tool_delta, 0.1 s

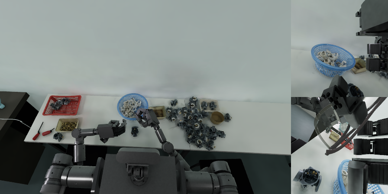R -62 1027 521, -94 33 -11, 9 -6 -99, 0, tips -63 -89 111, -59 -92 116, -32 -99 104, -6 -90 64. L -207 1061 484, 17 67 72, 85 -47 24, 53, tips -58 80 131, -66 139 126, -45 166 129, -11 105 33. Camera 1284, 0 82 57, 100 0 0

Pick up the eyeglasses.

R500500498501500500500t500500499i500500500m500500500r500500500 L502578466492487484503t500500500i500499500m500500500r500500500
